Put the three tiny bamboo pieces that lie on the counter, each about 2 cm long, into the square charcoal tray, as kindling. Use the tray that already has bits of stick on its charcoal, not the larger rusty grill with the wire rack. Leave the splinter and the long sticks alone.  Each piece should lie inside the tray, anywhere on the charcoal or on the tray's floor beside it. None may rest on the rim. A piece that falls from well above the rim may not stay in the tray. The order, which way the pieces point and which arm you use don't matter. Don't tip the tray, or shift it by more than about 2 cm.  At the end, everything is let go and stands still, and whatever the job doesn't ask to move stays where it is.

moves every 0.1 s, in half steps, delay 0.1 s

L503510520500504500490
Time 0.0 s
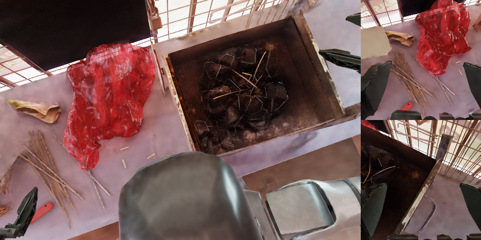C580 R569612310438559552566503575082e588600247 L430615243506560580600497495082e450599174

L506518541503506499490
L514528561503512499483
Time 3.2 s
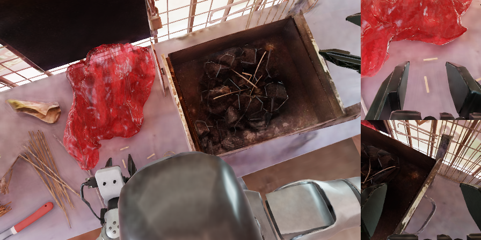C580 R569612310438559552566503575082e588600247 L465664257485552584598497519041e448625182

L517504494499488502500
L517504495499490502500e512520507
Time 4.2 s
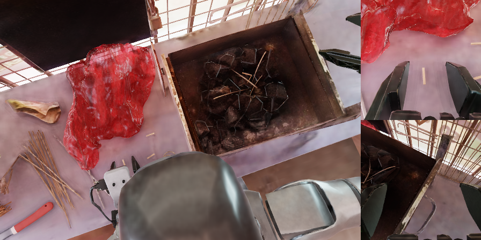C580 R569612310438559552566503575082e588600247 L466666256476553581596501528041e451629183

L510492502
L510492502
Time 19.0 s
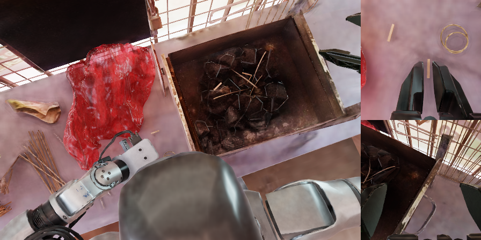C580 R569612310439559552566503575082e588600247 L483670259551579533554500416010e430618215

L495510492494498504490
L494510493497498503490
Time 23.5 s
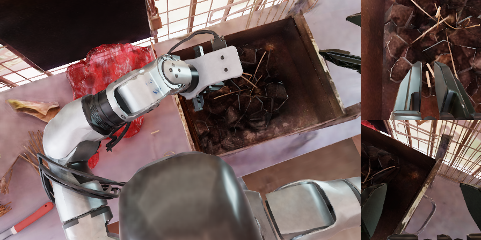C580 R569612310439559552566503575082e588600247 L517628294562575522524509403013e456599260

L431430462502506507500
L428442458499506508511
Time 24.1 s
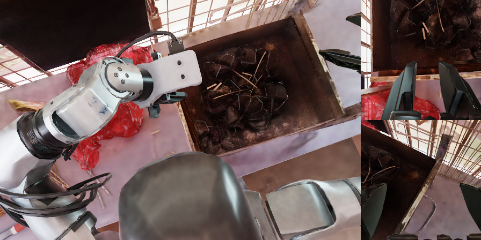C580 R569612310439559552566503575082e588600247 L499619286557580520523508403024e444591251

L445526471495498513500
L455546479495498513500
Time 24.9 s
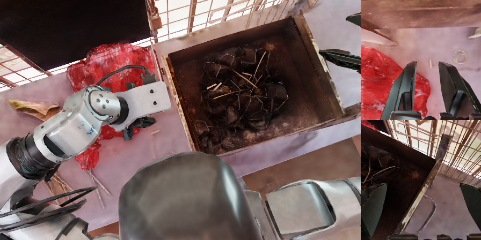C580 R569612310439559552566503575082e588600247 L485641278545589512527499404024e436599244

L484570492500500511500
L486562493500500511500
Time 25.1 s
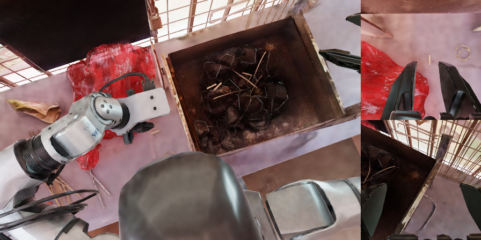C580 R569612310439559552566503575082e588600247 L483649276541591510527498404024e436602243

L491542497501500509500
L494534498502500507500
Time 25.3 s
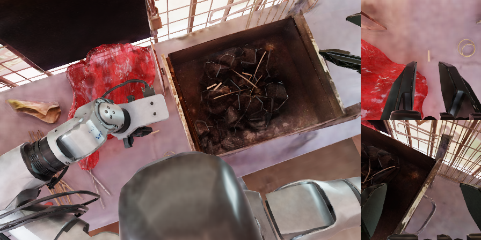C580 R569612310439559552566503575082e588600247 L482652275539591510528498404024e436604243

L497532497
L497530497500500504500
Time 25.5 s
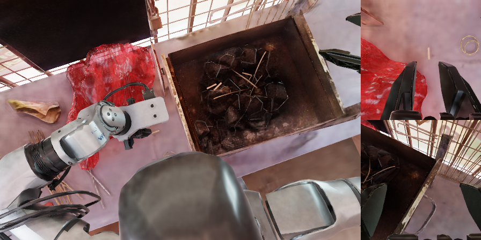C580 R569612310439559552566503575082e588600247 L482655274538592509528497404024e435605242

L498522499
L497518501
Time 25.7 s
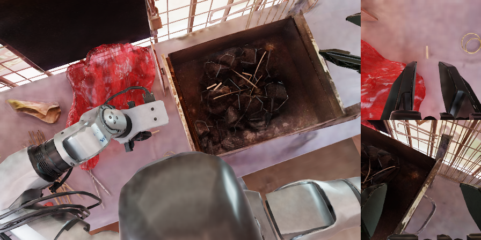C580 R569612310439559552566503575082e588600247 L482658273537592508528497404024e435606242

L497516501503502503500
L499512502503502503500
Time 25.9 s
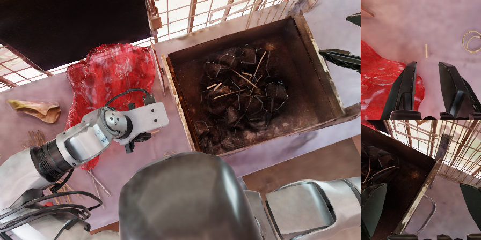C580 R569612310439559552566503575082e588600247 L481660273536593508529497404024e435607242

L499512502
L500514500501500503500
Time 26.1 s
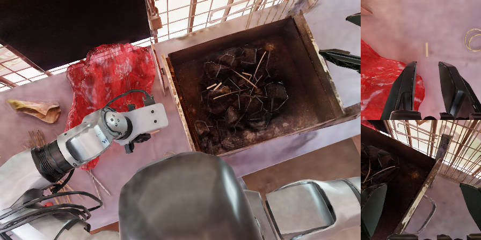C580 R569612310439559552566503575082e588600247 L481661273536593508529497404024e435608242

L502510501
L501504503
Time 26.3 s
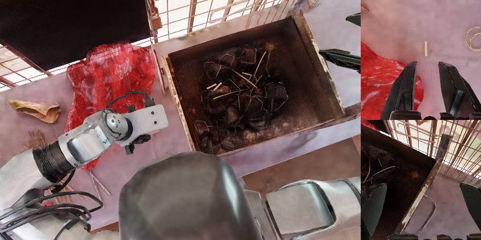C580 R569612310439559552566503575082e588600247 L481662272535593508529497404024e435608242

L500500504
L500500504
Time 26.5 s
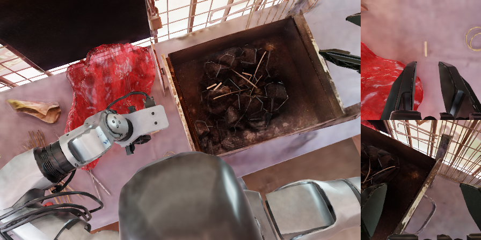C580 R569612310439559552566503575082e588600247 L481662272535593508529497404024e436609242

L502498505
L502498505
L503498503
L503498503
L503498503
L503498503
L503498503
L503498503
L503498503
L503498503
L503498503
L501498503
L500498504
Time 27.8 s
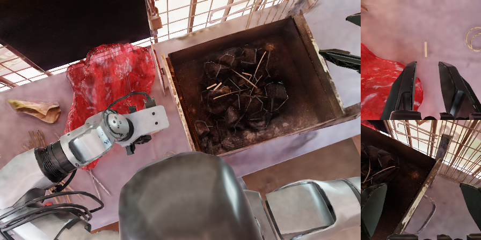C580 R569612310439559552566503575082e588600247 L481662272535593508529497404024e436609242

L500498504
L509508505502502501494
L516518508502502501494
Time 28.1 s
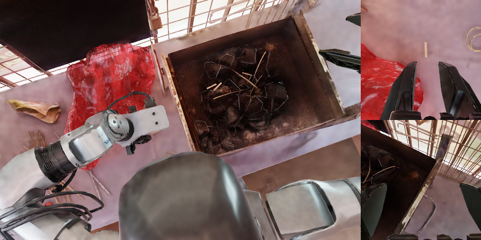C580 R569612310439559552566503575082e588600247 L481662272535593508528498404022e436609243

L518528509
L514534507
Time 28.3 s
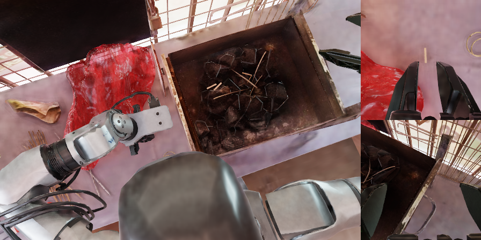C580 R569612310439559552566503575082e588600247 L484665273536593508527498404019e437611244

L508532507
L504528506
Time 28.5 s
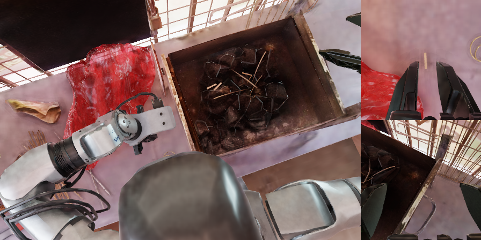C580 R569612310439559552566503575082e588600247 L485668273535593508528498404019e438613245

L500526504
L501524503
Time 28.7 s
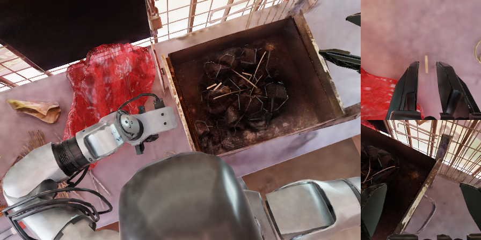C580 R569612310439559552566503575082e588600247 L485670274535593508528498404019e439614245

L499514504502500501492
L498510499499500502492
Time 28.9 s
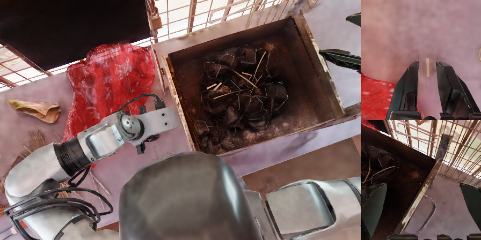C580 R569612310439559552566503575082e588600247 L486670274536593509527499404014e439615245

L498510495497500501495
L495510496
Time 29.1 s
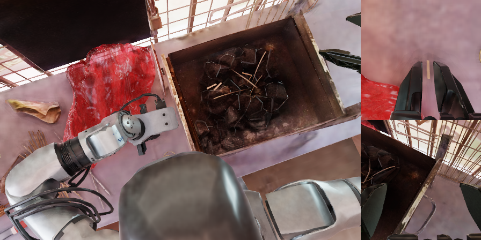C580 R569612310439559552566503575082e588600247 L486670274536593509527499404011e439615245

L495510496
L493510495
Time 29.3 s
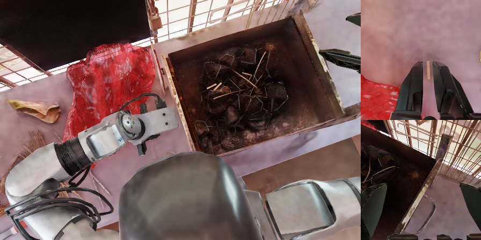C580 R569612310439559552566503575082e588600247 L486670274537593509527499404011e439615245

L494510493499498504490
L494510493499498504490
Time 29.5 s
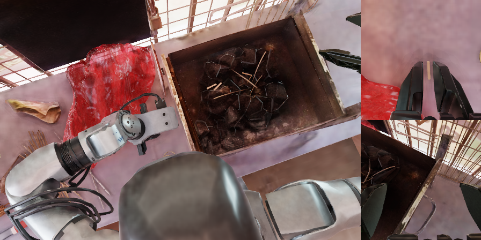C580 R569612310439559552566503575082e588600247 L486670274537592509527499404002e439615245

L493508495
L491510495
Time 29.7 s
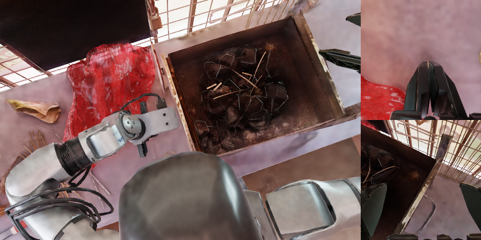C580 R569612310439559552566503575082e588600247 L486670274537592510527499404001e439615245

L491510495
L491510495
L491490495
L491472495
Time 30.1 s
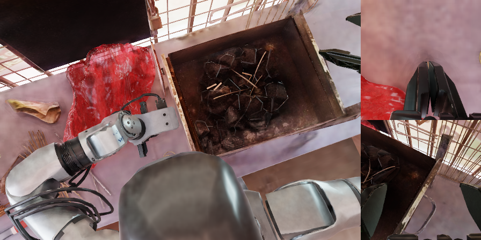C580 R569612310439559552566503575082e588600247 L486670274536593510527500404001e439614245

L488440498498498499499
L490416503502502494499
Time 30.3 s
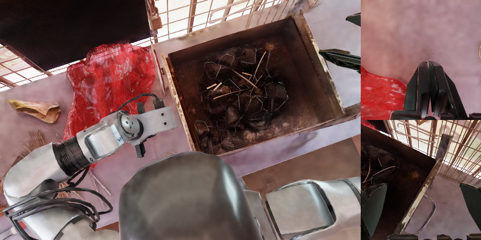C580 R569612310439559552566503575082e588600247 L484664275535593510529500404001e438611244

L489418507500502494499
L499428508501504492499
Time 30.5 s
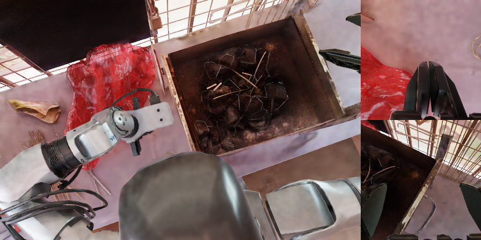C580 R569612310439559552566503575082e588600247 L483659275536593510528500404001e437608244

L502456505500502494499
L500480504
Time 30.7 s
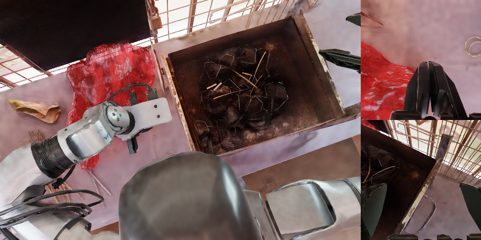C580 R569612310439559552566503575082e588600247 L483654276538592510527500404001e436605244

L499494502
L499496502
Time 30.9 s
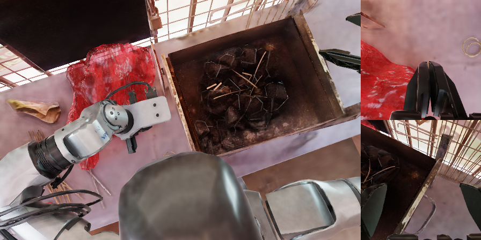C580 R569612310439559552566503575082e588600247 L483654275538592509527499404001e436605244

L499496502
L499496504
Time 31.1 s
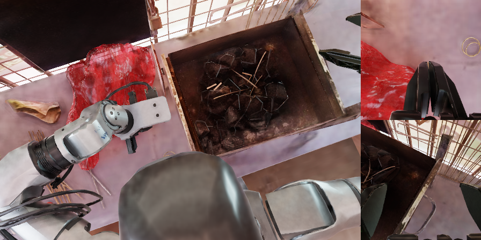C580 R569612310439559552566503575082e588600247 L483654275538592510527499404001e436605244

L499496504
L499496504
L499496504
L499496504
L499496504
L499496504
L499496504
L504478506501500498499
L507460509501502496499
L514426514503506492499
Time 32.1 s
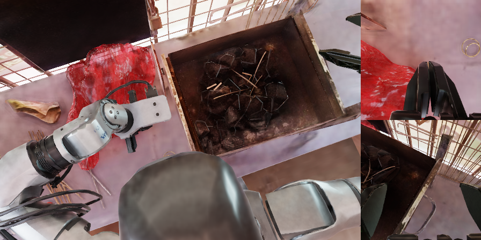C580 R569612310439559552566503575082e588600247 L484649277540591510525500403001e437602244

L521402518504508489499
L527386520505506487499
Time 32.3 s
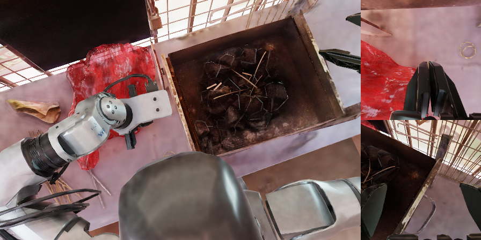C580 R569612310439559552566503575082e588600247 L485642278542590511523501403001e437599245

L532386518505506487499
L551394519506508485499
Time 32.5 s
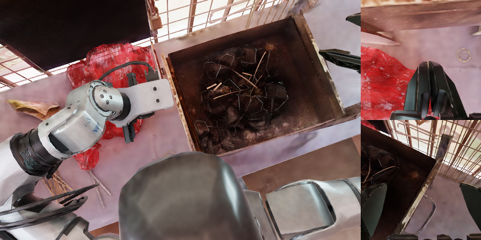C580 R569612310439559552566503575082e588600247 L488631280545588513521503402001e439594247

L562402523506510485499
L571440528503508486499
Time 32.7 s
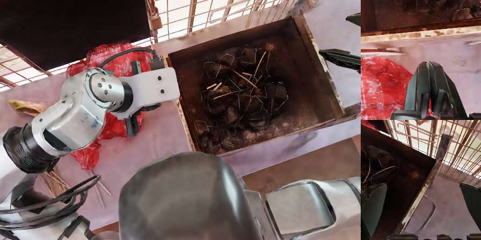C580 R569612310439559552566503575082e588600247 L494622282549586513517505402001e443589249

L571474533502506490499
L570496535503504492499
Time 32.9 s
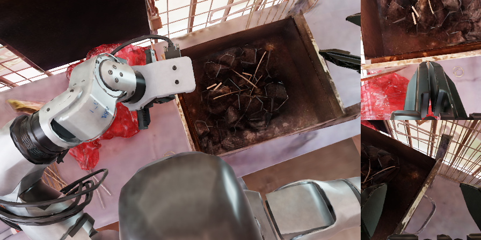C580 R569612310439559552566503575082e588600247 L502620285553584510513503401001e449588254

L566510540507502494499
L562524540506500496499
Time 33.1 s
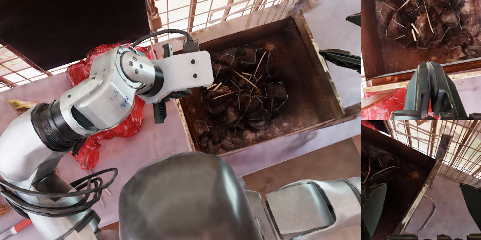C580 R569612310439559552566503575082e588600247 L507620287555583510512504401001e452589257

L560534539504502495499
L556540538
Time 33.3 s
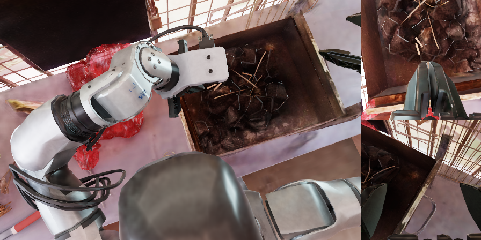C580 R569612310439559552566503575082e588600247 L513623289556582510511505401001e456591259

L553544537505498498499
L541538528
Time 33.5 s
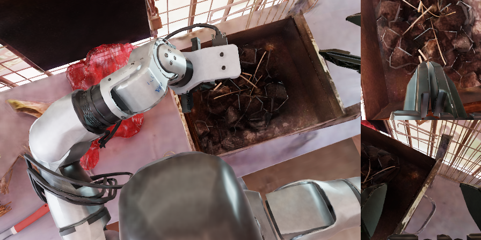C580 R569612310439559552566503575082e588600247 L519628292557581510510505401001e461594262

L530530524
L513516516504498500514
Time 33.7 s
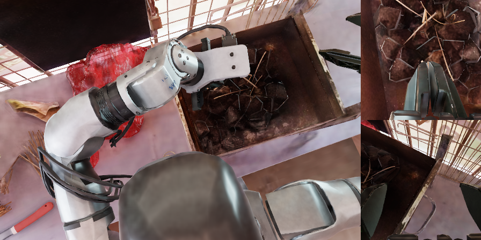C580 R569612310439559552566503575082e588600247 L522630294558581511511506401003e464596263

L505508508502500501512
L499502504502500501508
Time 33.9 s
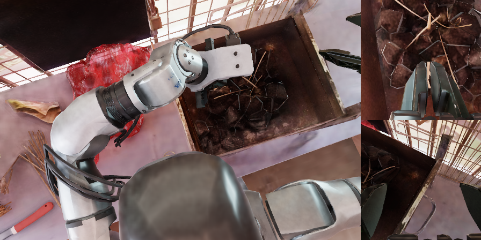C580 R569612310439559552566503575082e588600247 L522630295558581512511506401012e464596263

hold
hold
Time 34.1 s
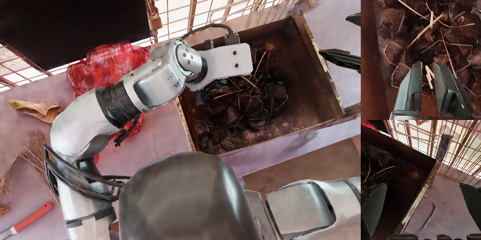C580 R569612310439559552566503575082e588600247 L522630295558581512511507401012e464596263

hold
L487484501
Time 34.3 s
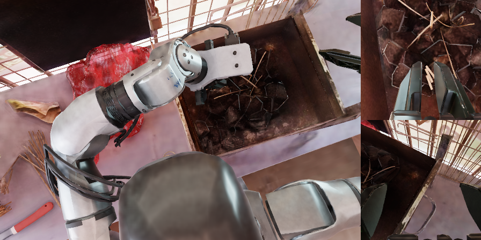C580 R569612310439559552566503575082e588600247 L522630295558581512511507401012e464596263

L472466500
L451438495503498499500
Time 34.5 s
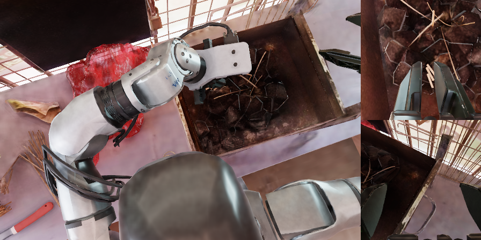C580 R569612310439559552566503575082e588600247 L518626296557581514512508401012e461593262

L438422488501496498500
L444424479499496497512
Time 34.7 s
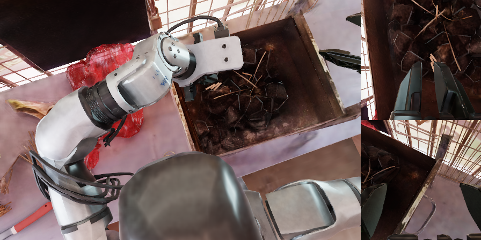C580 R569612310439559552566503575082e588600247 L512619295557581516515509402015e457589259

L455438479499498497512
L469456480499500497506
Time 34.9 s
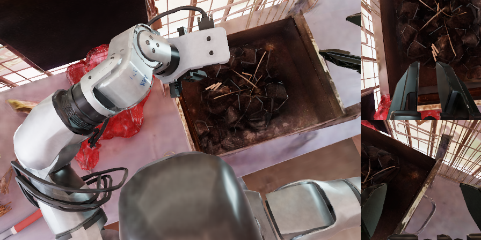C580 R569612310439559552566503575082e588600247 L509615294557580516515509402023e455587258

L478468485
L489482490e495500496
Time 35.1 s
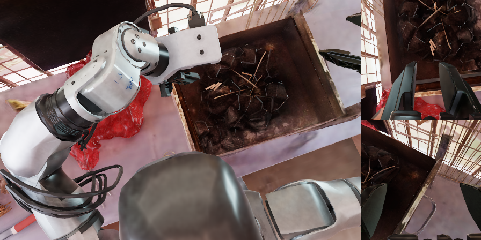C580 R569612310439559552566503575082e588600247 L506611292558580516515509402024e453585256

L498492495
hold
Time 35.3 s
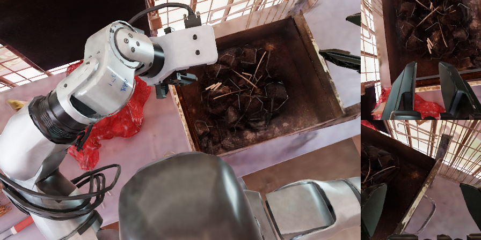C580 R569612310439559552566503575082e588600247 L506611292558580516515508401024e453585256

hold
hold
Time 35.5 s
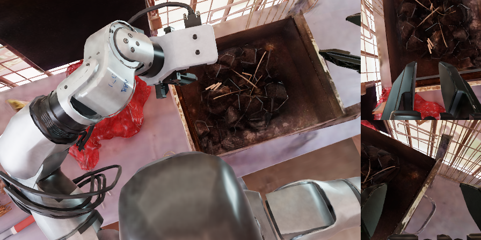C580 R569612310439559552566503575082e588600247 L506611292558580516515509402024e453585256

hold
hold
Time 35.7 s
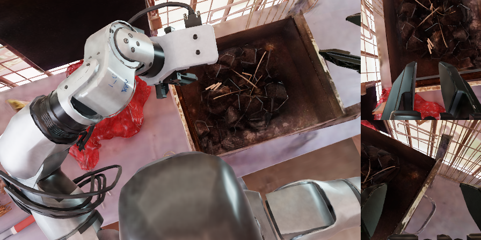C580 R569612310439559552566503575082e588600247 L506611292558580516515509402024e453586256

hold
hold
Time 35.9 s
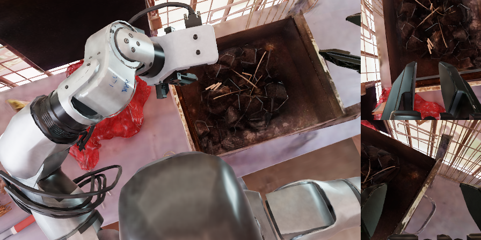C580 R569612310439559552566503575082e588600247 L506611292558580516515509401024e453586256

hold
hold
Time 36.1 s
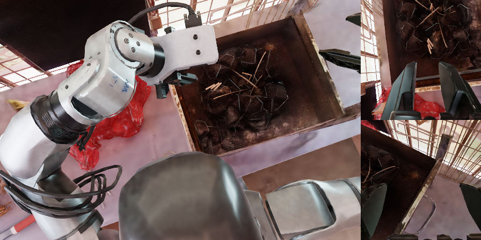C580 R569612310439559552566503575082e588600247 L506611292558580516515508401024e453586256

hold
hold
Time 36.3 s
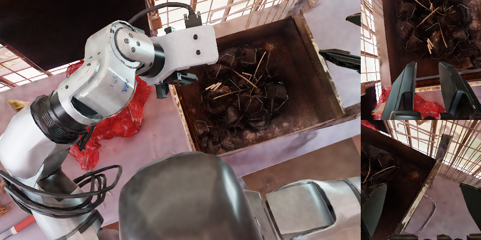C580 R569612310439559552566503575082e588600247 L506611292558580516515508401024e453586256

hold
hold
